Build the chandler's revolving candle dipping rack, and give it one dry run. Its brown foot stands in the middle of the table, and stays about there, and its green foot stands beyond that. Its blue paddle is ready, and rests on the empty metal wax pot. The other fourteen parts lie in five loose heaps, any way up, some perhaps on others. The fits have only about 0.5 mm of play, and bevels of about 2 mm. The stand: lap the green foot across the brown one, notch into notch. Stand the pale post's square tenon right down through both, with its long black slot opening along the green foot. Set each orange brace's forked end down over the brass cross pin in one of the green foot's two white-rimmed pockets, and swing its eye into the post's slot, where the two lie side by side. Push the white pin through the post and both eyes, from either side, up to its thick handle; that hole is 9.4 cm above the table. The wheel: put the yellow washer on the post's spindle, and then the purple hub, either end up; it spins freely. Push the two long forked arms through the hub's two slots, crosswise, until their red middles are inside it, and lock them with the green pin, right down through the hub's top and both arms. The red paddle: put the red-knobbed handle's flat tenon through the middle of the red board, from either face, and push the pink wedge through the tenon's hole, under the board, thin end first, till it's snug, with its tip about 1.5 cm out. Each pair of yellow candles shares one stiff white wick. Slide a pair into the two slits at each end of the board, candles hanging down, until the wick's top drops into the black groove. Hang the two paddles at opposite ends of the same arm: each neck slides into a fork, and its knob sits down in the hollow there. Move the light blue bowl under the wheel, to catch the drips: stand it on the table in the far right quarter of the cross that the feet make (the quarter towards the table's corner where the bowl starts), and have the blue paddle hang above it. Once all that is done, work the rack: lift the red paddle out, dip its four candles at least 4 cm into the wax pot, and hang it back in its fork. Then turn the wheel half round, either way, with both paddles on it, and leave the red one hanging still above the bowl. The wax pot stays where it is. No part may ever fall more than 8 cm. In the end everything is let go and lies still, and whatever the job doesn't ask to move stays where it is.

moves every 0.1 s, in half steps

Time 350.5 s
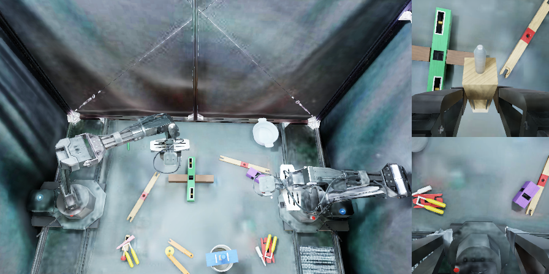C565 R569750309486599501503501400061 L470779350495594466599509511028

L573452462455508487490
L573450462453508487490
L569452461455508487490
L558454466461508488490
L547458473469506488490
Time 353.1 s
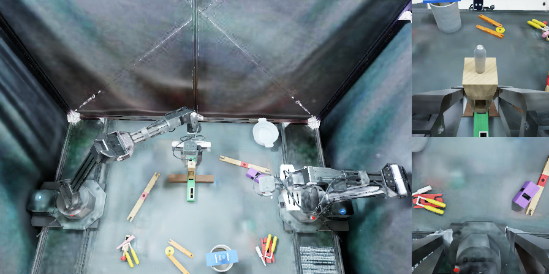C565 R569750309486599501503501400061 L491773339499567426600501500028

L500494500
L500496500
hold
hold
hold
L496502500498500496490
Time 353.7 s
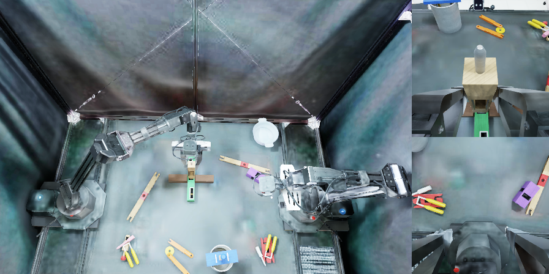C565 R569750309486599501503501400061 L491772339500567426600500500028

L490506501499500492490
L486508502499498490490
L483508506499498490490
L487506507499496494490
L491506505
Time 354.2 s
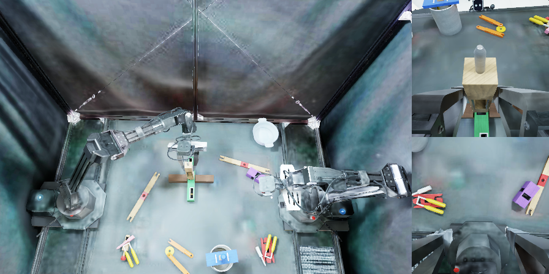C565 R569750309486599501503501400061 L488773338505566425600493500028

L498506504
L498502504
L498502504
L498502504
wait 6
L498502502
hold
hold
hold
hold
hold
L500506500
L500514500
L500516500
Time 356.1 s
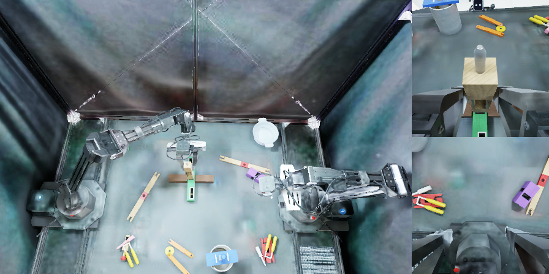C565 R569750309486599501503501400061 L488774339505566425600493501028

L500520500
L500524502500500504490
L502522502
L502526500
L502532498
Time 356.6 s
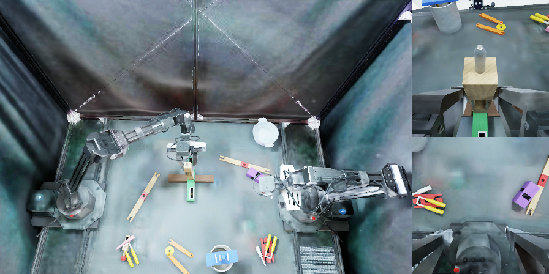C565 R569750309486599501503501400061 L488775339505566425600493501028

L502536498
L500530496
L501530494
L500532496
L501536494
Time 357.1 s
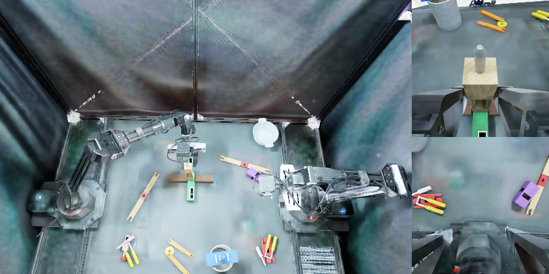C565 R569750309486599501503501400061 L488778339506566425600492501028

L501530494
L501528494
L501530494
L500524496500502504490
L500500500500500500490
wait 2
L500504498
L504504496
L506510497502502502490
L505514494
L503522494500502504490
L503526492
L502520496
L504514500500500502490
L504516502
L504516500
L504516500
L502516500
L502516500
L502516500
L504514500
L502514498
L504508500
L506500501502500498490
L506498501
L508494501
L504502500
L504508500
L504514498500500502490
L502518498
L502518498
L504514500
L502512500
L502512500
L504512500
L504512498
L504512500
L504512498
L504512498
L502512500
L504510500
L502512500
L504512498
L502512500
L504510502
L506510503
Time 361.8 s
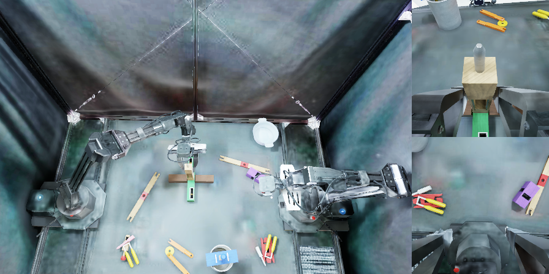C565 R569750309486599501503501400061 L488779339506566425600493501028

L504510500
L502512498
L504512500
L502512498
L502512500
L504512500
L504512500
L502512500
L504512500
L502512500
L504512498
L502512500
L506508501500500504490
L510506499499500508490
L512502499501500510490
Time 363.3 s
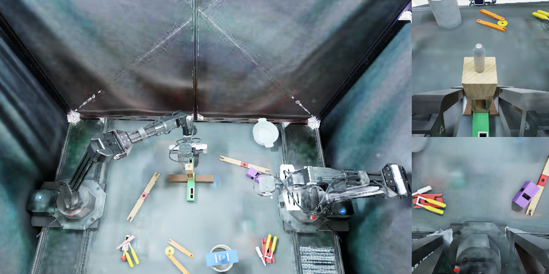C565 R569750309486599501503501400061 L489781339504566425600495501027

L512496497501502510490
L508494497501502506490
L504492498
L502494498
L504494500
L502496500
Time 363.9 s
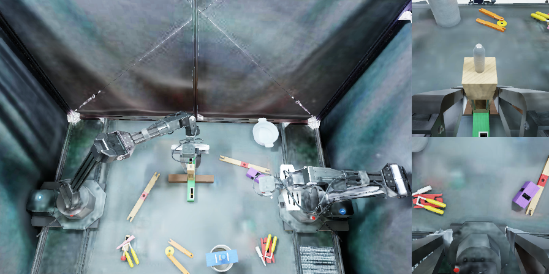C565 R569750309486599501503501400061 L490781339501566425600499500027

L502496498
L502494498
L502496500
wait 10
L500504500
L498508500498498500490
L496514504
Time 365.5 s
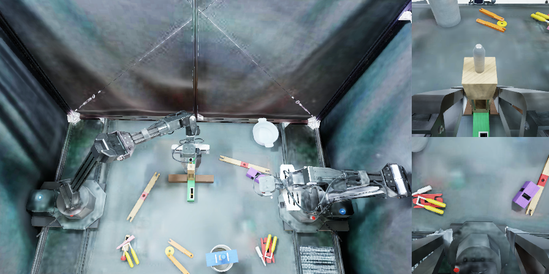C565 R569750309486599501503501400061 L490780339501566425600499501027

L491520505
L491518505
L496510502
L500504498500500500490
L500506498
L500506498
L498506498
L500506498
L498506498
L498506498
L500506498
L500504500
L500504498
L500504500
L500506500500500500514
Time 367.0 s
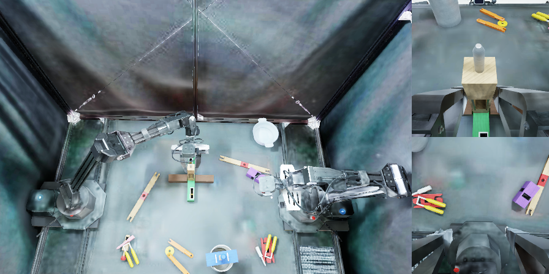C565 R569750309486599501503501400061 L490781339502566425600499501028

L500504500500500500513
L498504500500500500510
L494504501
L494502501
L496502502
R479504492502506502500 L495492511
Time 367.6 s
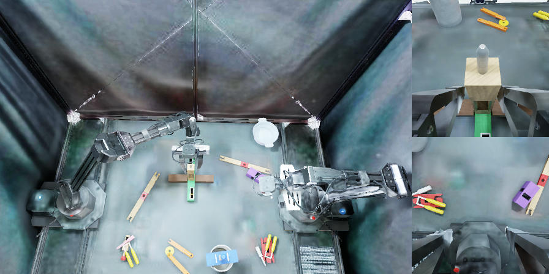C565 R569751309486599501502501400061 L491781338502566425600498501039

R456506481501510506500 L495482524
R437512471501512510487 L494476534
R429516468503514510487 L493474542
R423516465503512512493 L491474545504496500500
R423518465503512512490 L476480538510494501500
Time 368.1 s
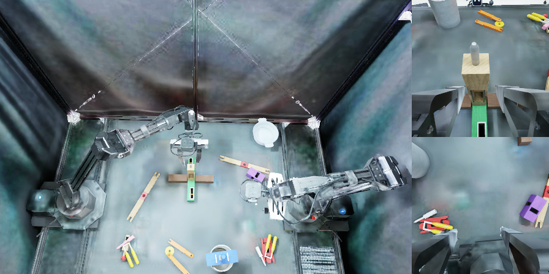C565 R556755303481598504491503400047 L489777344501566425600499500039

R423522465503512512491 L461484528514492500500
R426522464503512510495 L451482525518490500500
R449512474501506508500 L464478518514492498500
R446514476501506508490 L457480509518490498500
R439518473501508510490 L442482500522488498500
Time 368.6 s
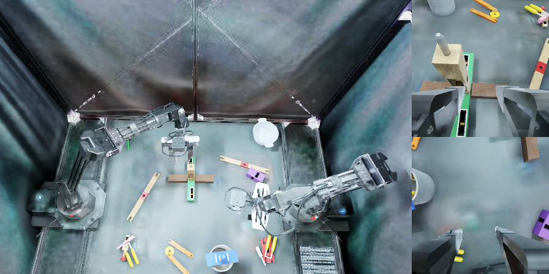C565 R543761297477597507483503402034 L479777346504573432600500506039

R429524466503510512495 L432480496528486497500
R449512474501506510500 L452484501521490496500
R448514476501506508494 L446486494520490498500
R439518473501508510494 L435486485524488501500
R429524466503510512500 L426480478528486499500
